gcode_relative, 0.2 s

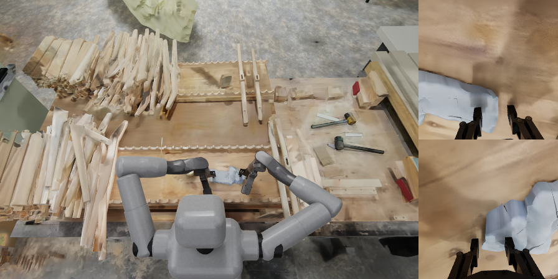R 391 -206 21, 11 19 -97, 27 94 22, 34. L 386 -7 19, 17 -19 -97, -14 97 -21, 34. Camera -88 -28 1207, 52 2 -85, 1 -100 -2

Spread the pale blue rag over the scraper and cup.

T1 G91 G1 X0.4 Y0.5 Z-2.0 A0.1 B0.1 C0.2 S23.5
T2 G91 G1 X-0.1 Y-0.3 Z-1.5 A0.0 B0.0 C0.0 S23.6
